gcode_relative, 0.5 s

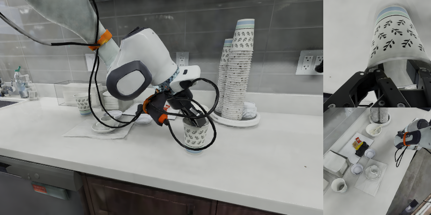R 598 -362 95, 49 -29 -82, 52 85 0, 41. Camera 141 -562 343, 74 58 -35, 61 -79 -2

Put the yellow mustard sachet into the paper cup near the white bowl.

G91 G1 X-1.0 Y3.0 Z53.4 A0.3 B1.2 C1.0 S41.0
